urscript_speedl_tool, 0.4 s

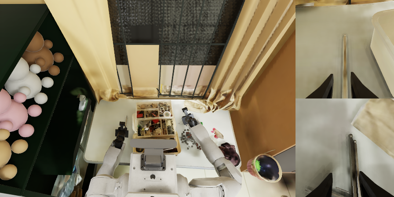R 303 1395 737, -6 74 67, 93 -20 30, 36. L -228 1342 621, 3 52 86, 99 9 -8, 24. Camera 1424, -2 83 56, 100 2 0

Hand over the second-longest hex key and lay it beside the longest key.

speedl(in_tool([-0.003, -0.003, 0.001, -0.01, 0.00, 0.00]), a=5) # right
rq_move(148) # right
speedl(in_tool([0.000, 0.000, 0.000, 0.00, 0.00, 0.00]), a=5) # left
rq_move(186) # left
